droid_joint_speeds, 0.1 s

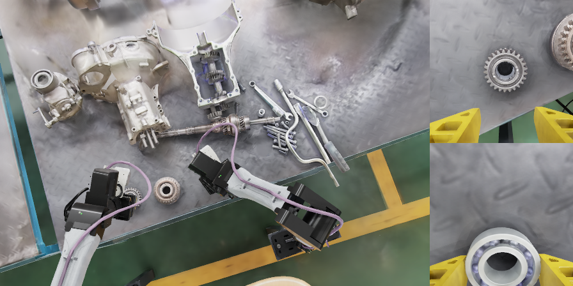R joints 39 101 55 -34 5 20, 262 -118 18, 19 4 -98, 31 -95 2, 52. L joints -28 87 68 -58 0 0, 272 166 135, 19 -10 -98, -46 -89 0, 42. Camera 130 -64 1187, 20 -7 -98, -33 -94 0

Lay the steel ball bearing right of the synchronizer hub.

[-0.01, 0.05, -0.06, 0.10, -0.01, 0.01, 0.57, 0.00, 0.00, 0.00, 0.00, 0.00, 0.00, 0.56]
